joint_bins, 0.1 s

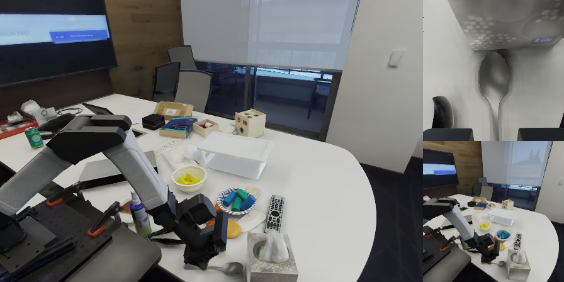R joints -51 144 74 11 8 13, 278 -366 14, 21 -48 -85, -91 -41 0, 8. Camera -60 -617 648, 75 46 -46, 51 -86 -3

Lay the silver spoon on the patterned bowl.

128 128 128 128 128 128 0
